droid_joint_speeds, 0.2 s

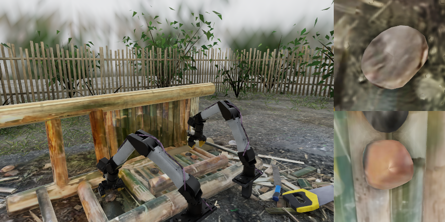R joints -3 119 87 -49 1 2, 426 -257 200, 17 -3 -99, -9 -100 1, 79. L joints 21 145 96 -21 11 24, 502 392 67, 39 -5 -92, -9 -100 2, 84. Camera -466 773 781, 75 -62 -22, -64 -77 0

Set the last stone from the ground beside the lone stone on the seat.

[0.00, 0.00, 0.00, 0.00, 0.00, 0.00, 0.16, -0.05, 0.30, 0.23, 0.09, -0.02, -0.05, 0.11]
